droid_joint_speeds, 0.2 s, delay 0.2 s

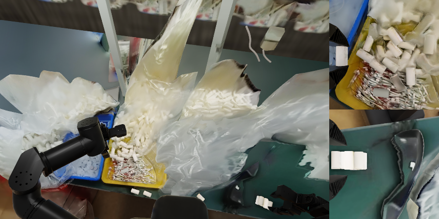R joints 70 -47 -60 -125 -6 14 75, 201 -463 72, 14 34 -93, 93 -38 0, 49. L joints 57 121 50 -115 46 65 -50, 412 331 109, -5 1 -100, -93 -36 4, 32. Camera 22 35 1252, 49 1 -87, 2 -100 0

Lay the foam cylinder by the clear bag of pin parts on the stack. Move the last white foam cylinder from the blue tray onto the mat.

[0.00, 0.00, 0.00, 0.00, 0.00, 0.00, 0.00, 0.47, 0.20, 0.01, 0.40, -0.28, 0.58, 0.26, 0.58, 0.66]
